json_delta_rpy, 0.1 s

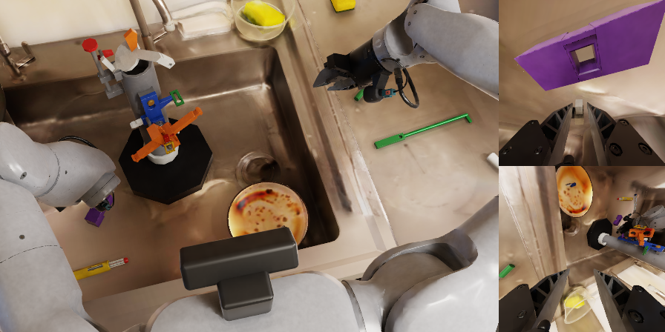R 459 -240 291, 23 56 -79, -4 82 57, 37. L 486 312 17, 38 31 -87, -62 78 1, 22. Camera -71 19 1115, 43 -9 -90, -21 -98 0

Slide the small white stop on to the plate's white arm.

{"right": {"grip": 0.44}, "left": {"grip": 0.00}}
